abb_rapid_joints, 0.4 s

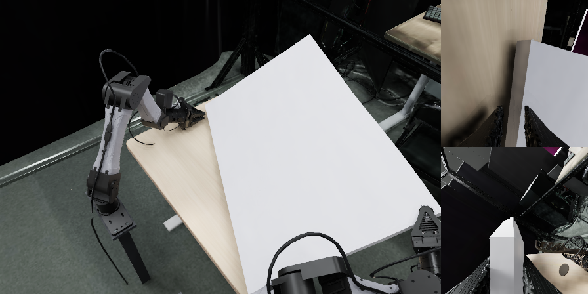R joints -36 138 102 81 -75 101, 531 -405 319, 72 68 17, 48 -31 -82, 22. L joints 33 136 62 45 41 -73, 492 412 26, 91 -20 -36, 36 -2 93, 21. Camera -49 -412 953, 40 52 -75, 79 -61 0
T_ROB_R: MoveAbsJ [-35.5,137.6,102.1,80.9,-75.5,100.5], vmax, fine, tool0;
T_ROB_R: g_MoveTo 22.2;
T_ROB_L: MoveAbsJ [33.0,135.6,62.2,44.6,40.8,-73.2], vmax, fine, tool0;
T_ROB_L: g_MoveTo 21.0;

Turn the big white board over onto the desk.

T_ROB_R: MoveAbsJ [-35.3,137.3,101.4,81.4,-75.5,99.0], vmax, fine, tool0;
T_ROB_R: g_MoveTo 0.0;
T_ROB_L: MoveAbsJ [32.8,135.0,61.2,48.9,41.4,-72.7], vmax, fine, tool0;
T_ROB_L: g_MoveTo 20.1;
